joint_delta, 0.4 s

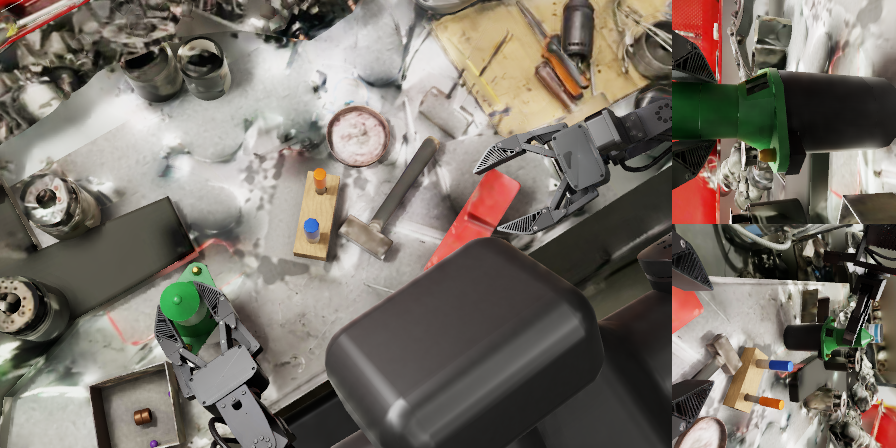R joints -23 -85 82 -95 -37 -43 33, 228 -239 164, 15 87 -47, 99 -16 0, 79. L joints 22 55 -47 -133 -150 6 -65, 305 183 185, 92 8 -38, -9 100 0, 50. Camera 99 71 1203, 19 -11 -98, -49 -87 0

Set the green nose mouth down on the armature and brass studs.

R500500500500500500500501 L499498499503499501500535
